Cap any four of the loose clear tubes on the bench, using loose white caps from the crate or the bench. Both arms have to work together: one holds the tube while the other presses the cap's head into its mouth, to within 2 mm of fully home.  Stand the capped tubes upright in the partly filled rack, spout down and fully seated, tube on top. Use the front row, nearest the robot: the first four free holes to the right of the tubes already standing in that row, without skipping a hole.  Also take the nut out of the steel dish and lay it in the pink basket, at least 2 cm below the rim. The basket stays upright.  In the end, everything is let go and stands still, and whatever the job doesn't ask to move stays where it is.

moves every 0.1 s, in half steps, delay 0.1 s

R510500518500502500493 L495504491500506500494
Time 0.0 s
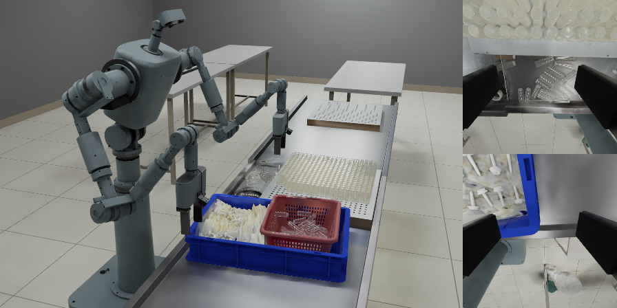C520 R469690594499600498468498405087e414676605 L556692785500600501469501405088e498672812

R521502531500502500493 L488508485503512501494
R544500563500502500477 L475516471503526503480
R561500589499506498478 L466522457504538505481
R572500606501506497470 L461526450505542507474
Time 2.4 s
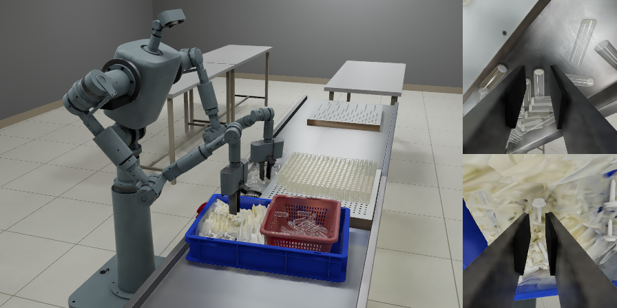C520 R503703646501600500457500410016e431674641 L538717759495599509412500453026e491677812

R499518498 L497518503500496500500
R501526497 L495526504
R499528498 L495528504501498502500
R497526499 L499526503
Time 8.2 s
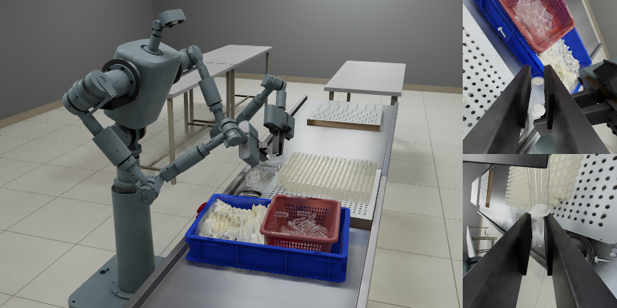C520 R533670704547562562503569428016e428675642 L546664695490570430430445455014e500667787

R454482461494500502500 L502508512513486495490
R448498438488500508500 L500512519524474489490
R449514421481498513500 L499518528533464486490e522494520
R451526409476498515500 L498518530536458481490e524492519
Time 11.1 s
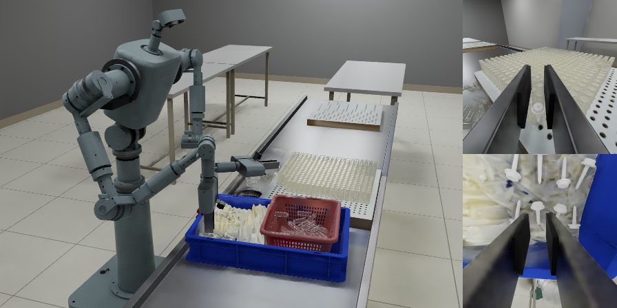C520 R482705615501600500490500401017e412676601 L549688730590511542542501409014e470680783

hold
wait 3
L502504499
L504506501
L504512501501502502490e473508501
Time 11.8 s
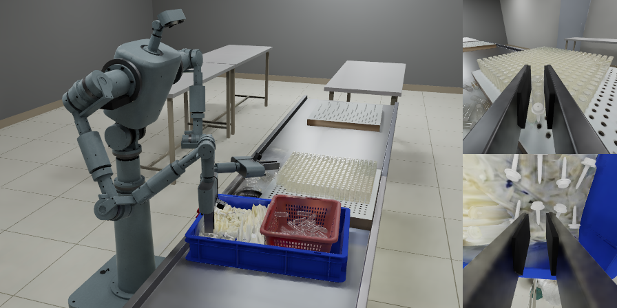C520 R482705615501600500490500401017e412676601 L549689730590511541541501409014e469680784

L506518500e465508502
L501528504
L501526502
L500518500
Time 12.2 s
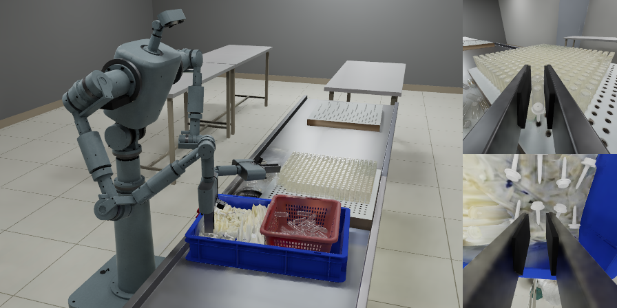C520 R482705615501600500490500401017e412676601 L550693730591511540541501409014e465681784

L500512500e482502496
L500506500e482502498
L496504501
hold
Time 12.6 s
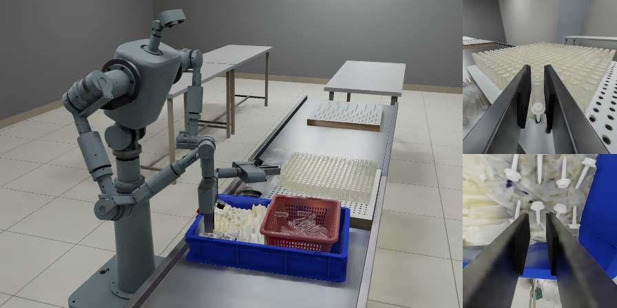C520 R482705615501600500490500401017e412676601 L550695730591512540541501409014e464681783

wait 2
L500504500
L502508499
L500518500
L500524500
L500524500
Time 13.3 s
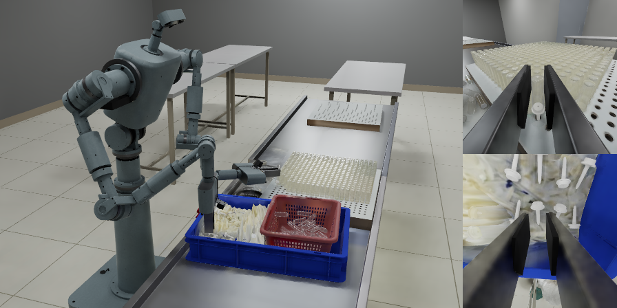C520 R482705615501600500490500401017e412676601 L550698730591511540541501409014e463681783

L500524500
L500518500
L500510500
hold
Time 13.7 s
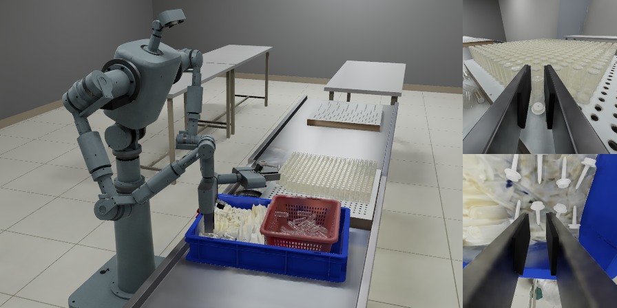C520 R482705615501600500490500401017e412676601 L550701730591511541541501409014e463681782

Le489502500
L498498501500500500514e487502500
L496498501500500500505
L487492494501500504504
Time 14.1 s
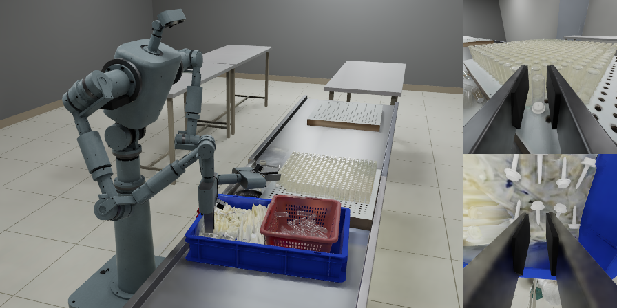C520 R482705615501600500490500401017e412676601 L550701730591511540541501409022e461681782

L478484491504500505500
L469470485520504521500
L464460483537508538500
L466464493547516549500
